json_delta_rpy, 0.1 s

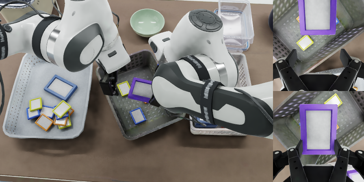R 413 -21 124, 4 25 -97, 98 -17 0, 66. L 432 88 139, -2 -17 -99, -98 19 -1, 87. Camera 11 -2 858, 48 4 -88, 8 -100 -1

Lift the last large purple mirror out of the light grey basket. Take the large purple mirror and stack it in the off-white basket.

{"right": {"position": {"x": 3.8, "y": -6.8, "z": -0.3}, "rotation": {"roll": 0.1, "pitch": -0.1, "yaw": 0.3}, "grip": 0.57}, "left": {"position": {"x": 1.9, "y": 7.7, "z": -0.8}, "rotation": {"roll": 0.1, "pitch": 0.0, "yaw": -0.4}, "grip": 1.00}}
